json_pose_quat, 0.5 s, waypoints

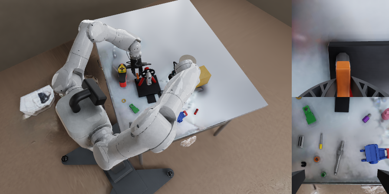R 391 -122 334, -5 21 -98, 94 -32 -12, 89. L 438 261 85, -9 -20 -98, 92 -39 0, 26. Camera -6 -449 1199, 30 41 -86, 81 -59 0
{"right": {"position": [0.391, -0.122, 0.334], "rotation": [0.102, -0.811, -0.575, -0.040], "gripper": 0.089}, "left": {"position": [0.438, 0.261, 0.085], "rotation": [0.060, 0.828, 0.549, -0.094], "gripper": 0.026}}

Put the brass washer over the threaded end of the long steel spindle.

{"right": {"position": [0.369, -0.136, 0.232], "rotation": [0.185, -0.816, -0.519, -0.175], "gripper": 0.036}, "left": {"position": [0.441, 0.267, 0.124], "rotation": [0.060, 0.828, 0.550, -0.094], "gripper": 0.027}}
